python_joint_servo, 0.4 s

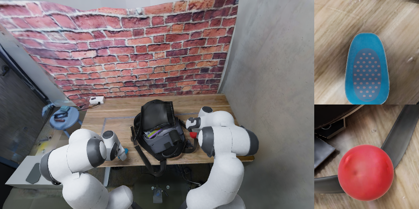R joints -8 20 -2 -132 1 152 -36, 517 -343 111, 0 0 -100, 94 -35 0, 77. L joints 32 12 -19 -157 17 167 89, 383 309 78, -1 0 -100, -74 -68 1, 74. Camera -71 -5 1165, 65 0 -76, -4 -100 -3
right.servo_j([-0.138, 0.343, -0.039, -2.308, 0.025, 2.650, -0.624])
right.gripper.move(0.077)
left.servo_j([0.560, 0.206, -0.339, -2.735, 0.294, 2.913, 1.551])
left.gripper.move(0.074)

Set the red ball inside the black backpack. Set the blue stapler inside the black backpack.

right.servo_j([-0.151, 0.353, -0.034, -2.304, 0.023, 2.654, -0.660])
right.gripper.move(0.078)
left.servo_j([0.546, 0.230, -0.303, -2.733, 0.331, 2.941, 1.531])
left.gripper.move(0.078)
